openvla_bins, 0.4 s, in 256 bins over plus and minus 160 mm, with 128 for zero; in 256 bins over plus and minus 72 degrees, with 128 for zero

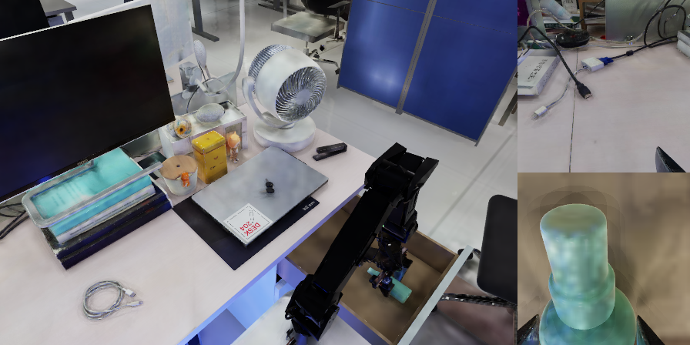R 372 320 955, 20 87 45, 72 -45 53, 58. L -501 387 442, -60 -37 71, 79 -40 46, 87. Camera 921, 0 -75 -67

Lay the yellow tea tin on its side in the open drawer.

128 89 94 128 128 128 170 128 128 128 128 128 128 255
